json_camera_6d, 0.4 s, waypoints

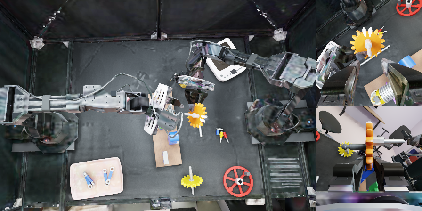R 127 13 842, -15 99 -4, -80 -15 -59, 10. L 63 24 758, 78 16 61, -32 93 17, 33. Camera 1053, 0 -23 -97
{"right": {"position": [0.127, 0.013, 0.842], "rotation": [0.587, 0.052, -0.808, -0.796, -0.145, -0.588], "gripper": 0.010}, "left": {"position": [0.063, 0.024, 0.758], "rotation": [0.542, 0.326, -0.775, -0.320, 0.932, 0.168], "gripper": 0.033}}

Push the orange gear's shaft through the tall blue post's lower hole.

{"right": {"position": [0.127, 0.013, 0.842], "rotation": [0.587, 0.051, -0.808, -0.796, -0.145, -0.587], "gripper": 0.000}, "left": {"position": [0.070, 0.022, 0.763], "rotation": [0.531, 0.324, -0.783, -0.315, 0.933, 0.173], "gripper": 0.034}}
